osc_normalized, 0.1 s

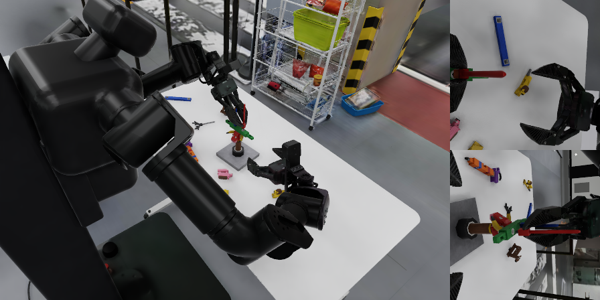R 436 -114 138, 17 96 -23, 98 -17 0, 94. L 463 8 175, 8 -70 -71, -99 -11 -1, 12. Camera -163 -689 924, 45 57 -69, 79 -61 1

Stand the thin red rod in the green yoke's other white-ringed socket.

[0.000, 0.000, 0.000, 0.000, 0.000, 0.000, -1.00, -0.003, -0.002, -0.009, 0.000, 0.000, 0.000, 1.00]
